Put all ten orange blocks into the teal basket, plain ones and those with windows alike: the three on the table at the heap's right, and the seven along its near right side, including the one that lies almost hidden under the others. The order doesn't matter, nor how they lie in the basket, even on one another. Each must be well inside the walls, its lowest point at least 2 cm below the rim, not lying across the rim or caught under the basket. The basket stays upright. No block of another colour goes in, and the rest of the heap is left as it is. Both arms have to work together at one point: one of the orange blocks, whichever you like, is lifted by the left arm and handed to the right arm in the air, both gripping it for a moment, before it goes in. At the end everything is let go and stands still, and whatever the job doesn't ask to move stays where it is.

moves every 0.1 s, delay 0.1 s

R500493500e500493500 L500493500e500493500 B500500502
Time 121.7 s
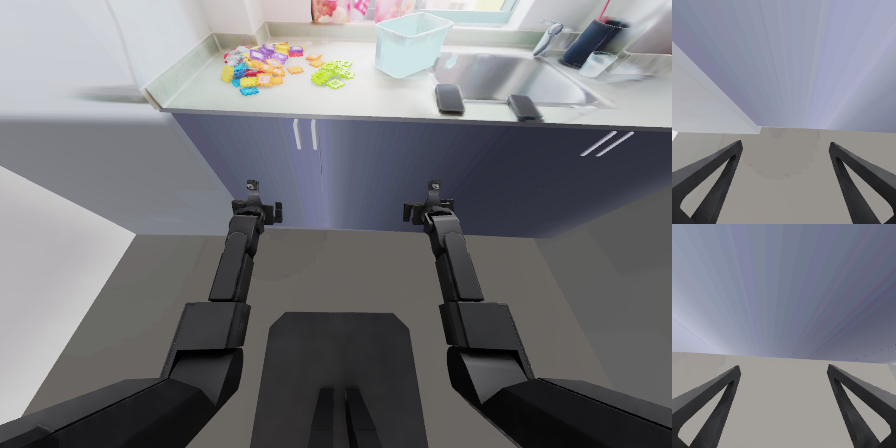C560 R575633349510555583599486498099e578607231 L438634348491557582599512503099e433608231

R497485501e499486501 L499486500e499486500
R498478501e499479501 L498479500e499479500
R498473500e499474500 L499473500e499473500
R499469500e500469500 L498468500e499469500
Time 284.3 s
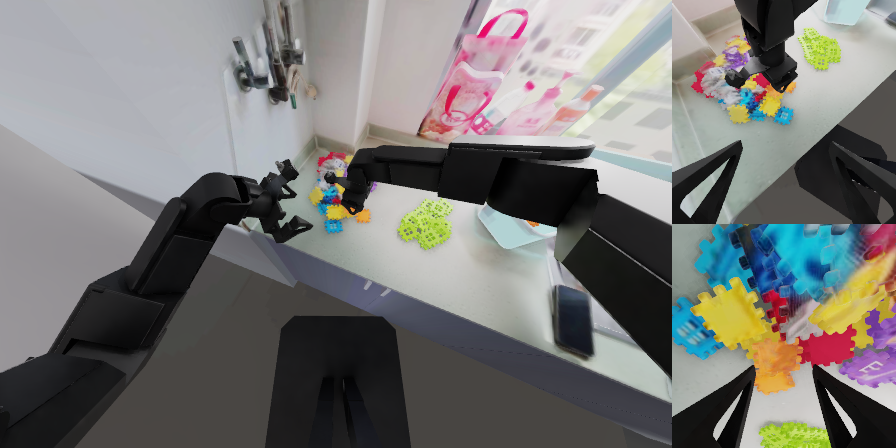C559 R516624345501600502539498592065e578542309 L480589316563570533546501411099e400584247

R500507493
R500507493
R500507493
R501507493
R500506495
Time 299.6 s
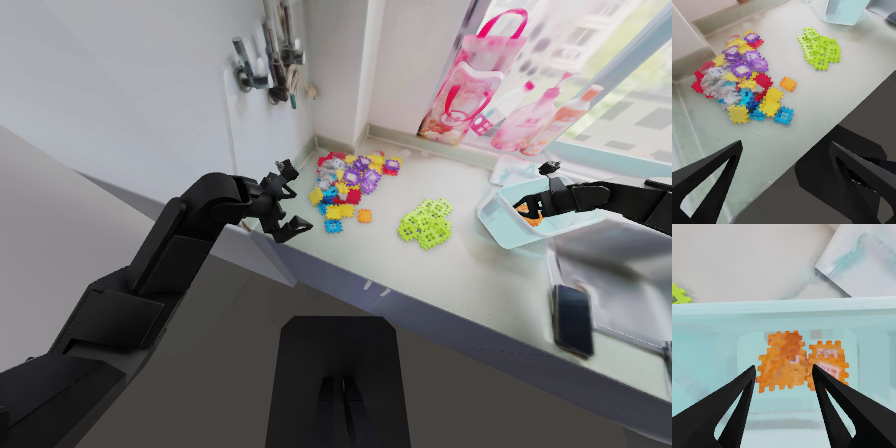C559 R641613336491591541597499525064e640523255 L480589316563570533546501411099e401585247

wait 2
R500488500 L508502503499502504483
R500477500 L515505507498505508483
R498452503505496505500 L532507517498511513492e514488556
R499430505511492508500 L540509524497513518500e521479574
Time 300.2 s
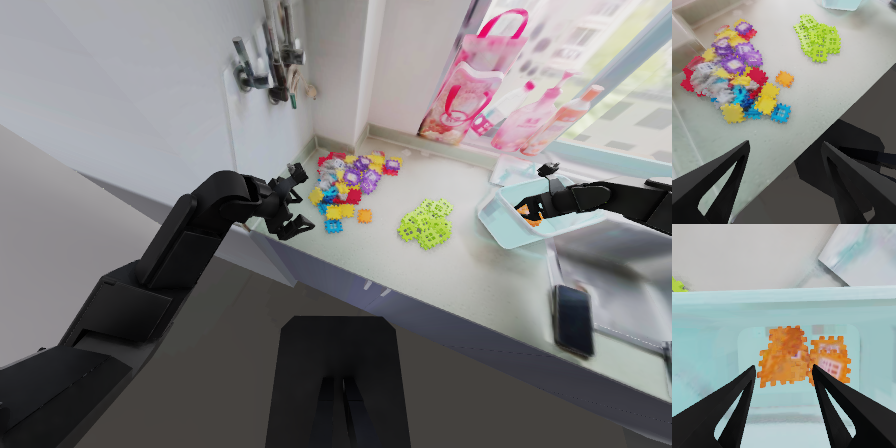C559 R641612334489592537596500527064e641522254 L484592316559576528541501409081e404584254

R492426506519488512518 L545513528496516523500
R477436501522483517518 L551516528495518524500
R454460493520480518511 L554518529495517524500e556459581
R441473492520480518500 L551518530495516525500e556438582
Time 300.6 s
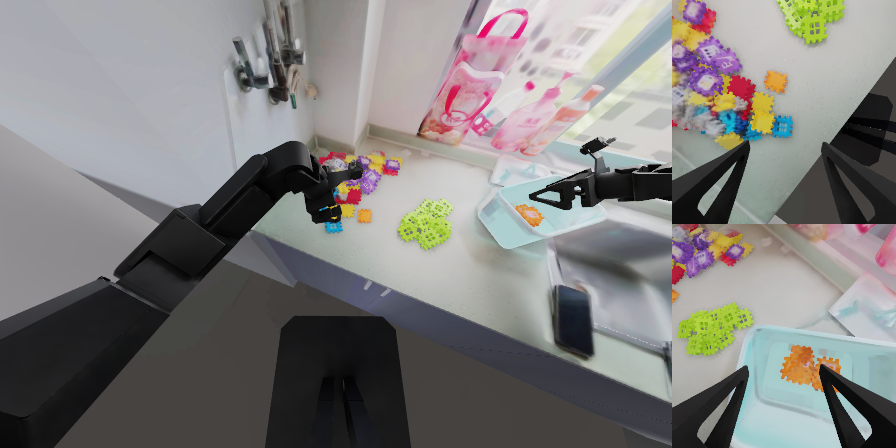C559 R631588336459572555586510551082e643515246 L506598326534594510514505401081e422572286

R431484484518478517500 L543521530495517527500
R429487482518478517500 L540525532496515527500
R427483485519478518500 L530530518495508517500e561465529
R424484487519478519500e497523507 L510534512498502510500
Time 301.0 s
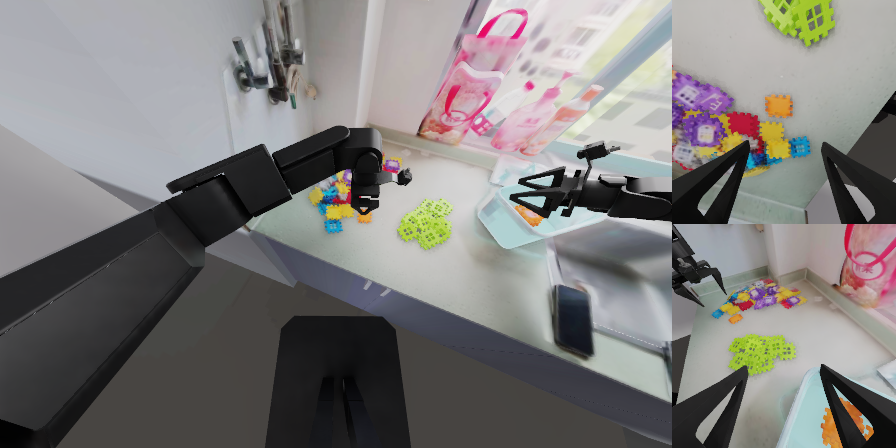C559 R609584331432547556567510574082e643517245 L523605334507600501490502400081e443555306

R424488487517478519500e495530512 L491526510499498505500
R429490487516480518500 L491520508500497504500e505488505
R447489492513485513500 L497514503e504485507
R463487496509490510500 L494511504501500503500
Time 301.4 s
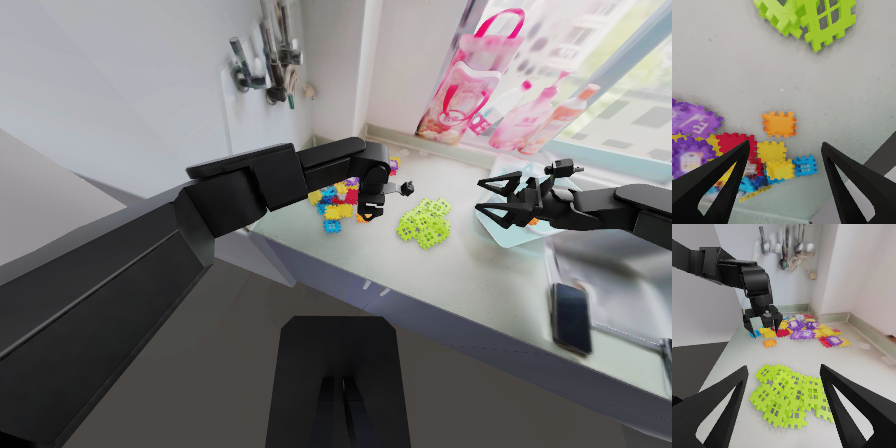C559 R580582326409515538539503592082e641527250 L523616334501600499489499401081e451551309

R483492498505495504500 L497502507
R492492499502498502500 L497500505
R496491500 L498500504
R496491500 L498499504
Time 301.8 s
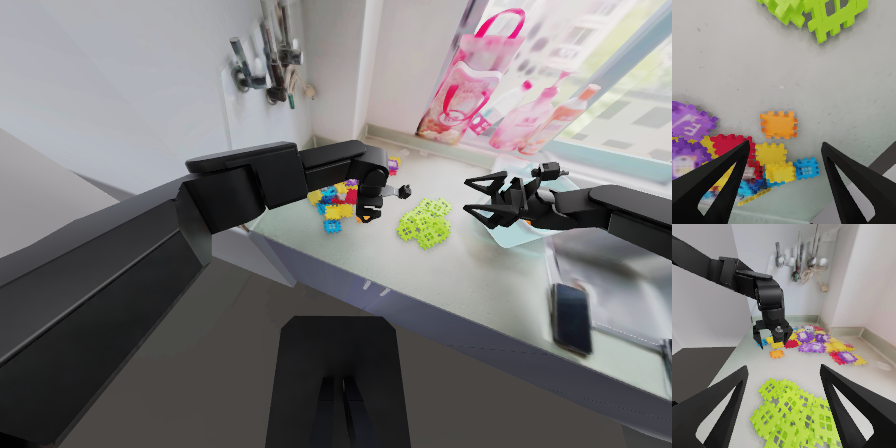C559 R577582325407512536536501593082e640530252 L523617335501600499490499400081e452550310

R497491500 L498499503
R496491500 L498499503
R497493500 L498499503
R499496499 L499498503
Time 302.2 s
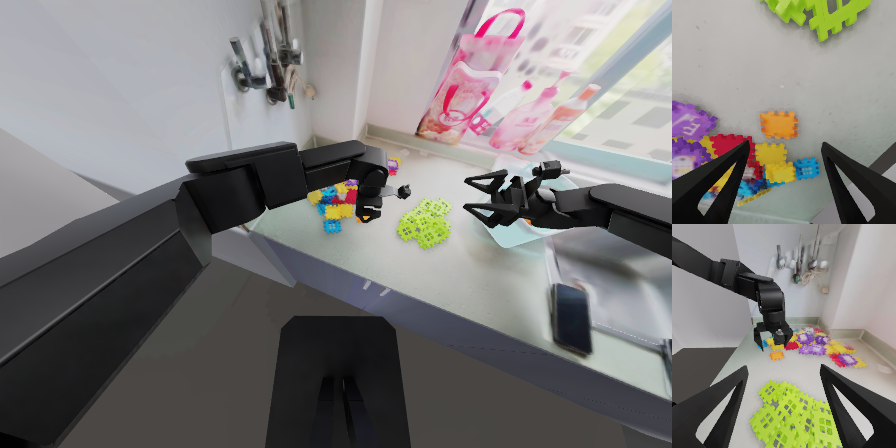C559 R576581325407510535535501594082e640530252 L523617335501600499491499400081e452550310

R500497500 L499498503
R501498500 L500498502
hold
hold
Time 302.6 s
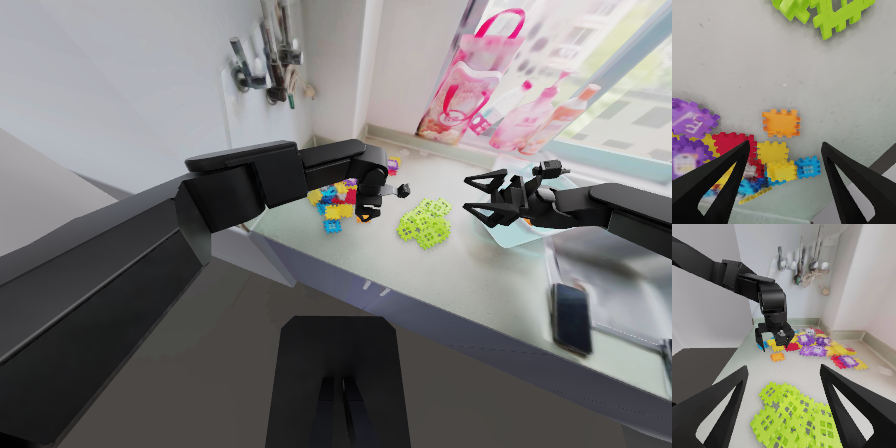C559 R575581325407510535535500594082e640530252 L522617336501600499491499400081e452549310

hold
L500506502500501500500
L501513504
L501517503500501501500
L503519499e512497501
L503518496e510498501
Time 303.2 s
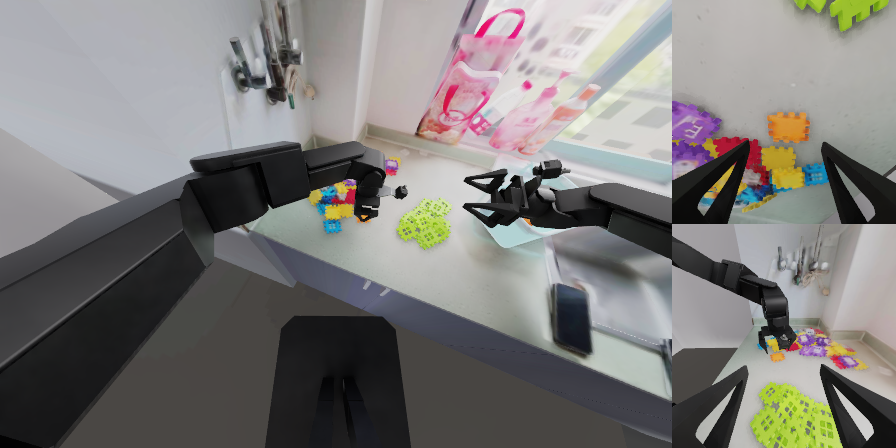C559 R575581325407510535535500594082e640530252 L522622338501600501490501401081e454549310

L500514497
L502508499
L503507498
L503506496
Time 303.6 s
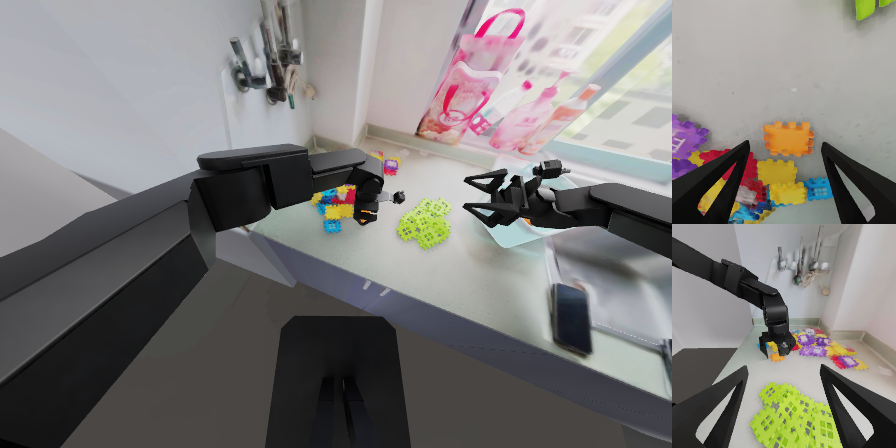C559 R575581325407510535535500594082e640530252 L522627339500600501490501401081e456549310

L504504494
L504503494
L503503495
L503502495
L503502495
L503502495
L503502495
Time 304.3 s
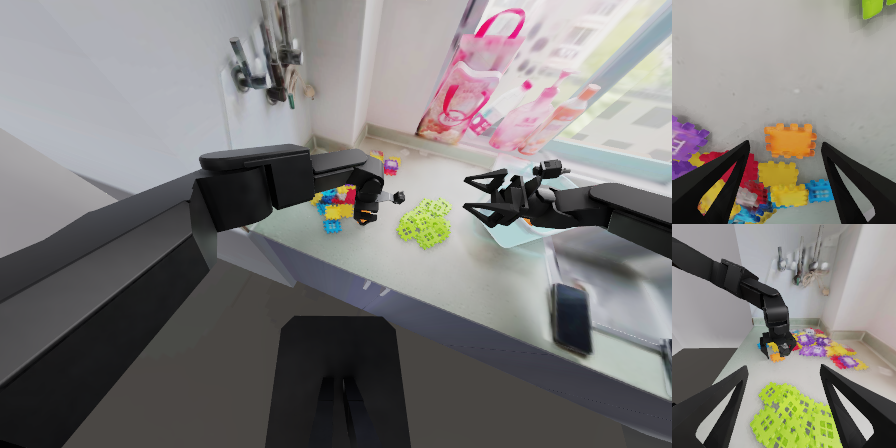C559 R575581325407510535535500594082e640530252 L523627339500600501490501401081e457549310

L502502496
L501502496
L500502497
L501500498
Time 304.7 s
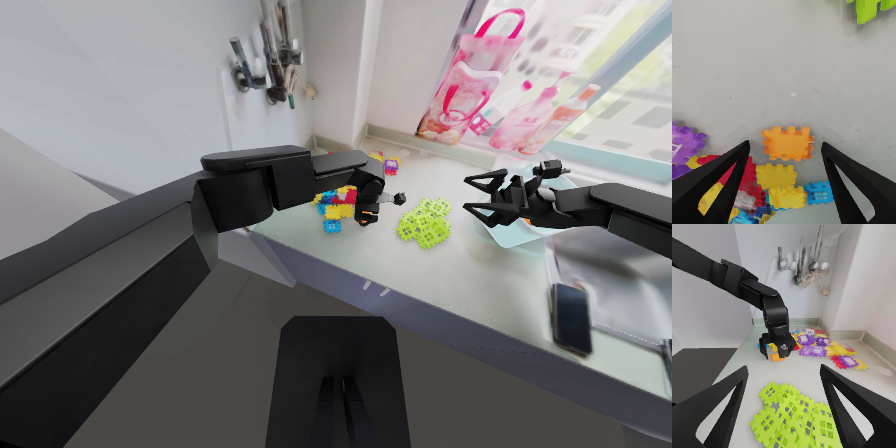C559 R575581325407510535535500594082e640530252 L523627338500600501489501401081e457550310

hold
hold
L501499499500500499495
L500500499500500499495
L499501499500500500490
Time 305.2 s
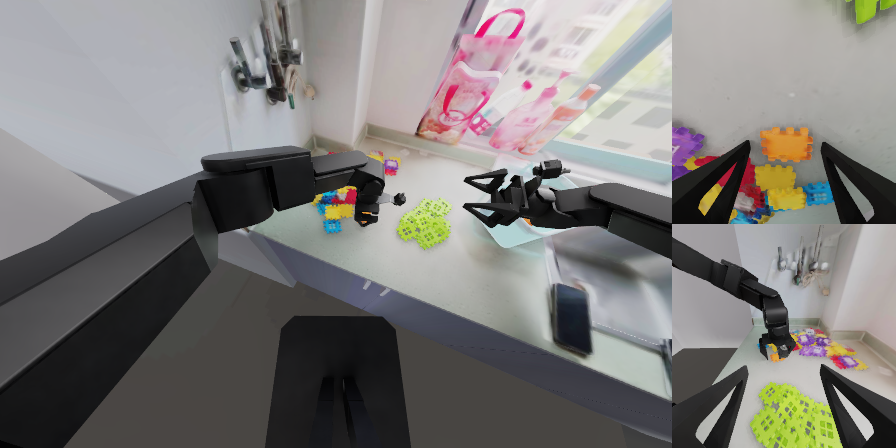C559 R575581325407510535535500594082e640530252 L523628338501600500490500401077e457550310

L499502500500500500490
L499502500500500500490
L499501501500500500490
L499501500500500500490
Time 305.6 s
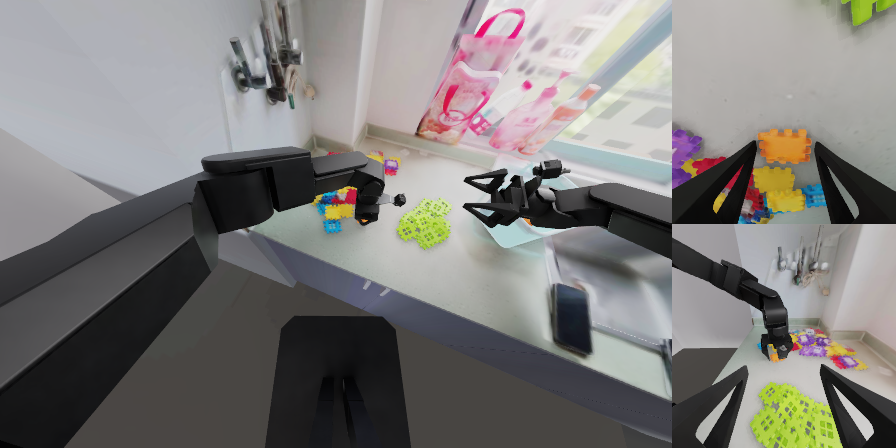C559 R575581325407510535535500594082e640530252 L524628337501600500489500401062e457550310

L499501501500500500490
L499501501500500501490
L498501501500499501490
L498501501500499500494
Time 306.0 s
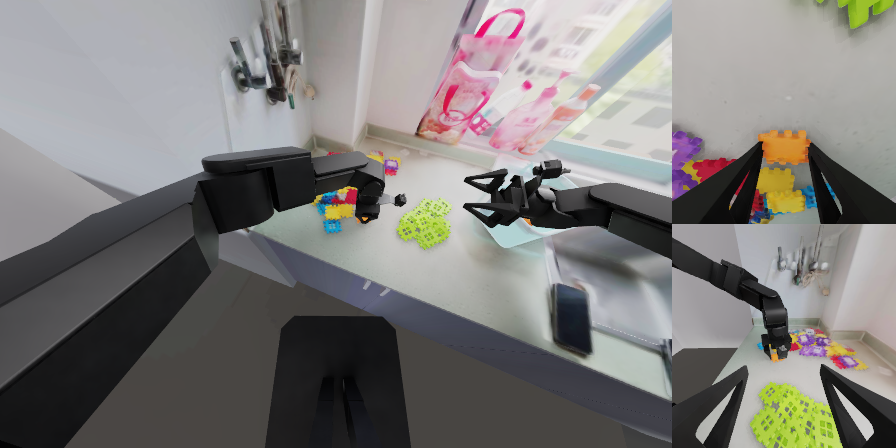C559 R575581325407510535535500594082e640530252 L524628337501600500489500401048e457550310

L498501501
L498501501
L498501501
L497501501500499501505
L498501501
L498501501
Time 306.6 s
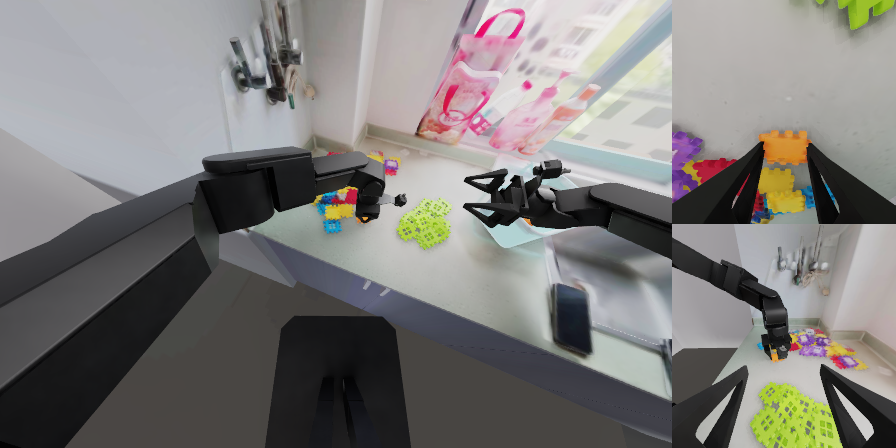C559 R575580325407510535535500594082e640530252 L524628337501600500489500401047e458550310

L498501501
L498501501
L498501501
L498501501
L498501501
L498501501
L498501501
L498501501
L498501501
L498501501
L498501501
L498501501
L498501501
L498501501
L498501501
L498496502
L499492503
L501484503
L504476504
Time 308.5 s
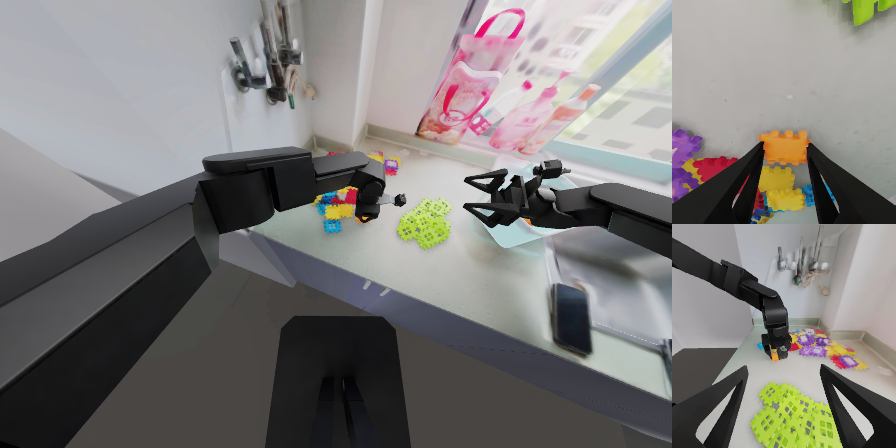C559 R575580325407510535535500594082e640530252 L523628337499600500489500401047e457550310

L508463504499498496500
L510449506498496494500
L512448507493487491500e489475509
L516454505487479487500e490479507
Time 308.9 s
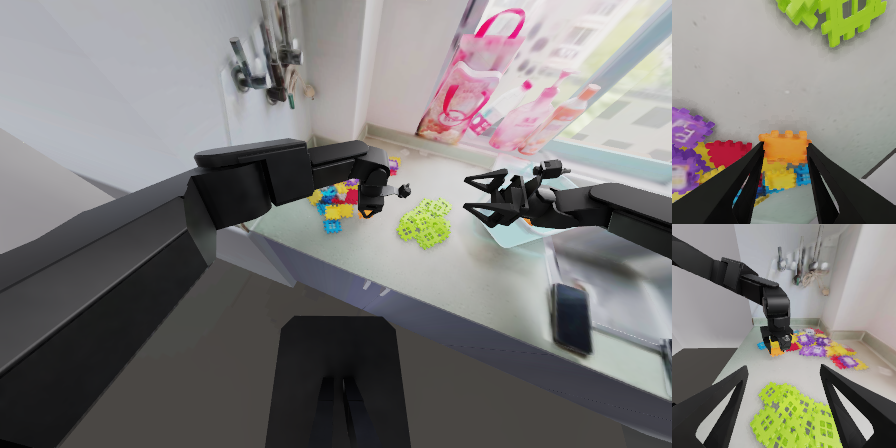C559 R575580325407510535535500594082e640530252 L525618336503600492499492400047e455547311

L513463505486478488500
L513468502484476487500
L514469501483476487500
L516472497482477486500e488498500
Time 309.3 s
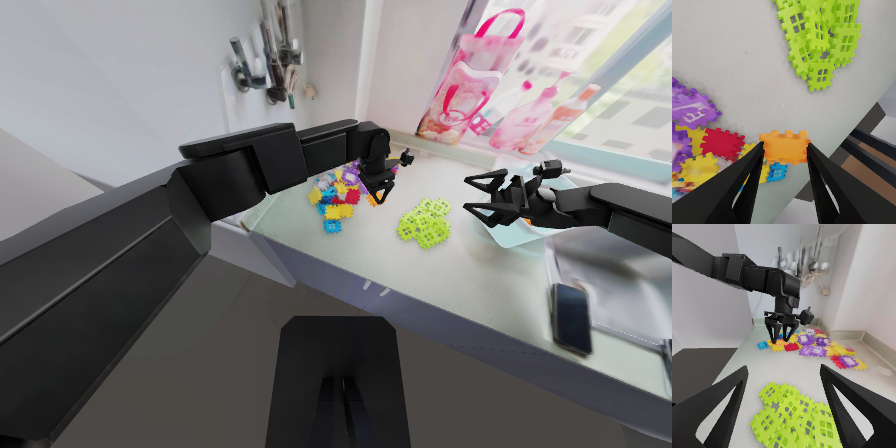C559 R575580325407510535535500594082e640530252 L531605338525594475531468410047e452544312

L517473495483477486500e486498500
L511473499485478490500
R489502504 L515468497483477486500
R479504508 L517469495484477485500
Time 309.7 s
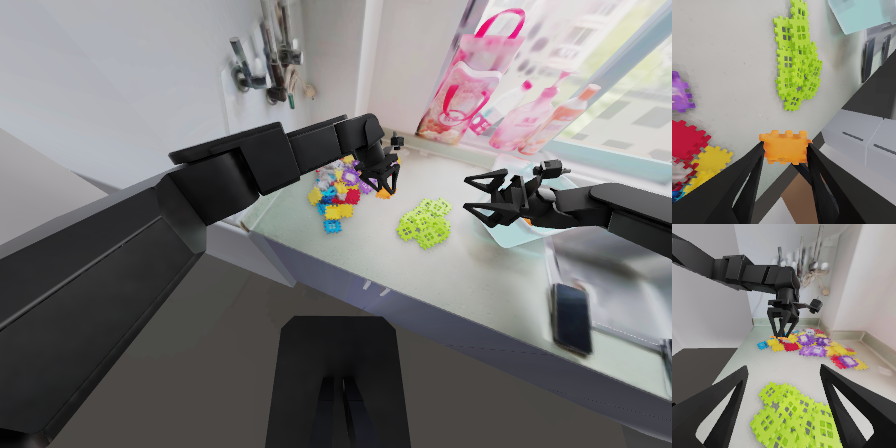C559 R575581325407511535535500593082e640531253 L536596338550579466553441439047e447547311

R459506511 L515473492484479486500
R441509513500497502500 L514471494486481487500
R443506508500495503500 L511474495491487489500e491510494
R457503505500496503500 L508478495494492491500
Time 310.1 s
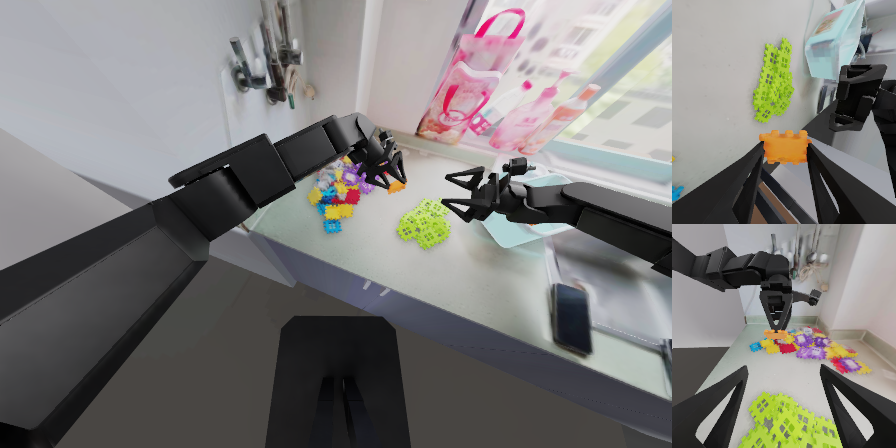C559 R564584331408512537537499593082e637535257 L542589337572563470557422474047e443554307

R478500503 L503486497497497496500
R489498500 L501489497500500497500
R491498499 L501490498
R491498499 L501490498
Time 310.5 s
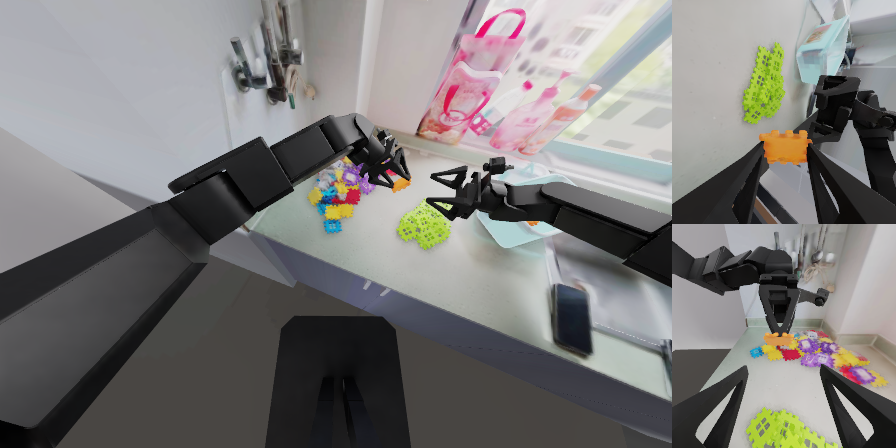C559 R558585332408511536537500593082e635539260 L543587337576559472555419480047e442555306

R491498499 L501491498
R491498498 L500491498
R492499498 L500492499
R495499499 L500494500
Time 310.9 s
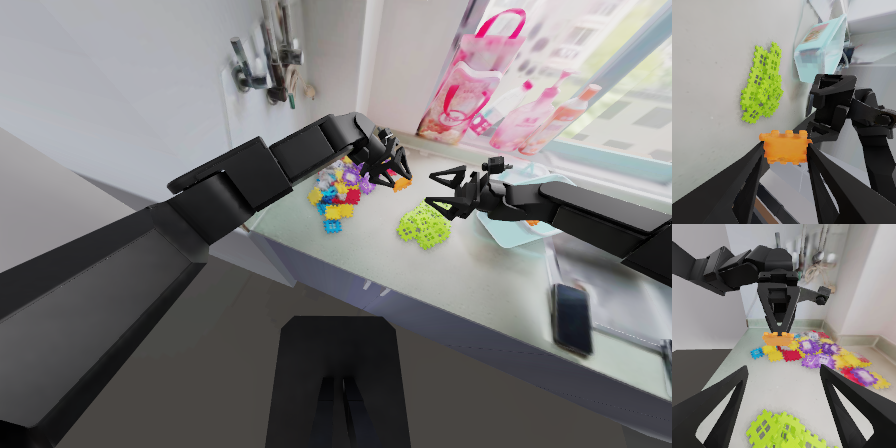C559 R557585332407511535536500593082e635539261 L543586336577558472554418480047e442555306

R498499500 L501496500
L501497500
L500497501
L500498501
hold
R487498502500500500495
R475497505500500501495
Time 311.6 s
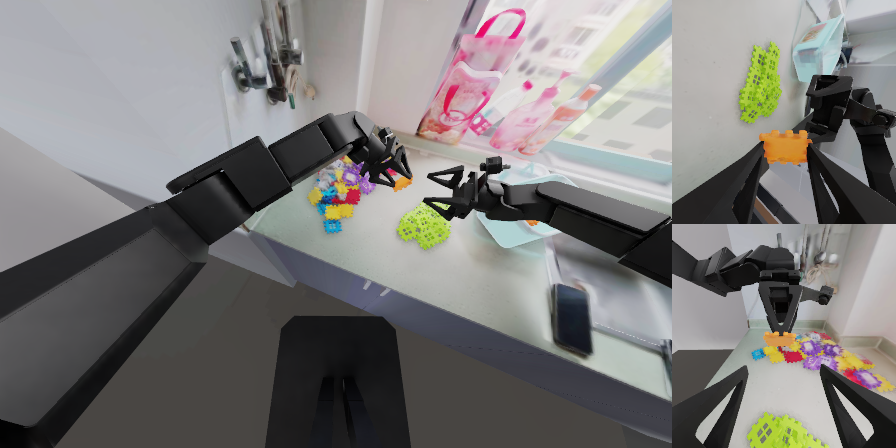C559 R556585333408512536537500593081e634540262 L543585336577557472554418480047e442555306

R465495504501498502490
R465496505501498502490
R473497505500499501493
R479499506
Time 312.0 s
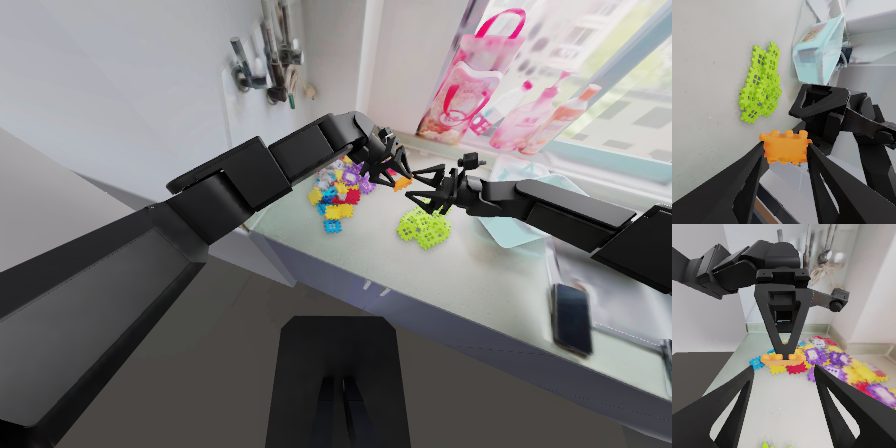C559 R543585336407510535535501594067e630544266 L543585336577557472554418480047e442555306

R489499503501500500490
R496499501501500500495
R501500500500500500490
R502500500500500500490
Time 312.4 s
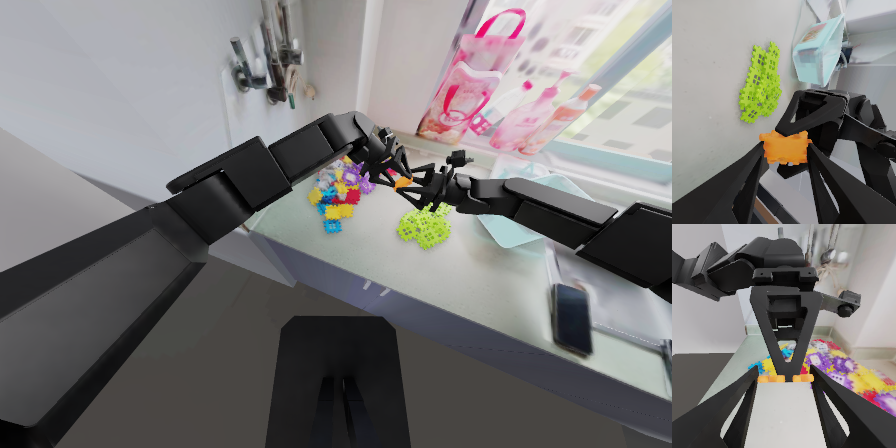C559 R539584336407509535535500594057e629546268 L543585336577557472554418480047e442555306

R502501501500500499490
R502501501500500499495
hold
hold
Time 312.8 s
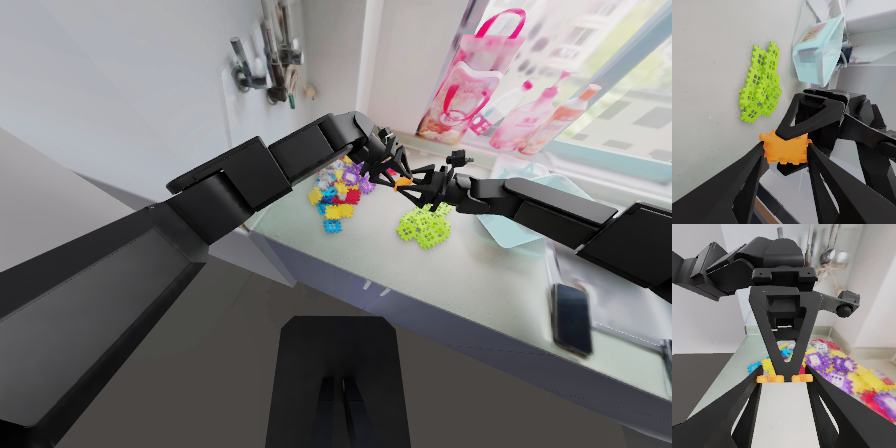C559 R540584337407509535535500594047e629546268 L543585336577557472554418480047e442555306

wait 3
R501500500500500500495
R501500500500500500505
hold
hold
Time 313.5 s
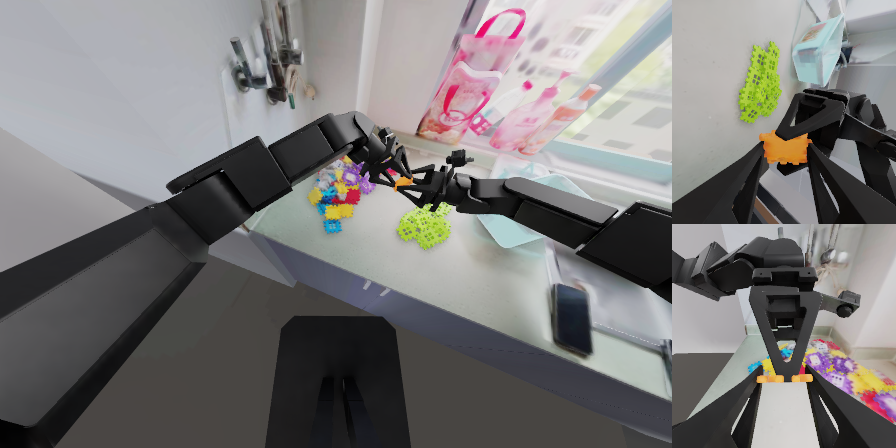C559 R540584337407509535535500594047e629545268 L543585336577557472554418480047e442555306

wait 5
L500499500500500500538
L500499500500500500538
L500499500500500500527
L500499500500500500507
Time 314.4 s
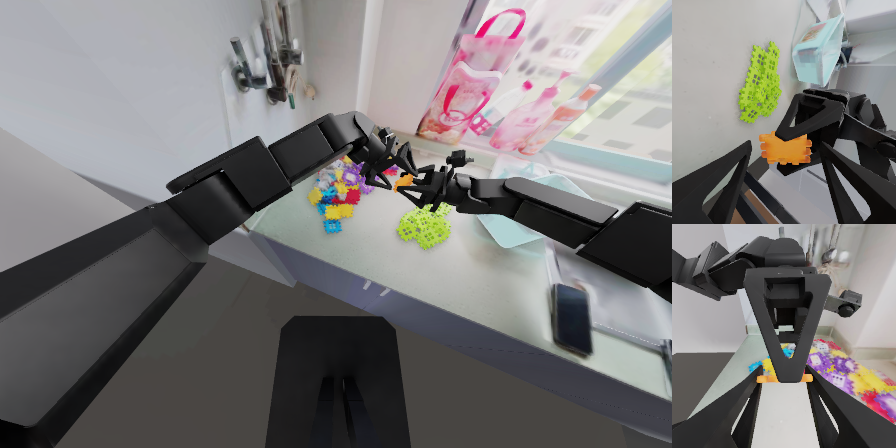C559 R540584336407510534534500594047e629545268 L543585336577557472554418480083e441555306

hold
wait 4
L494496502
L489491504
R511499496 L485488506
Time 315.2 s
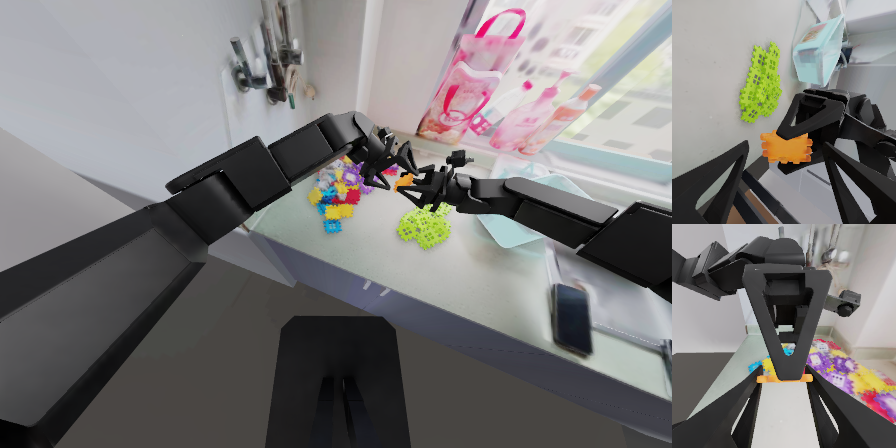C559 R540584336407510534534500594047e629545268 L542585337577557472554418480084e441555306

R521497492 L487484505
R546498493497504495500 L494486503
R562499493493508491500 L499490500
R572498497488512488500 L502493498
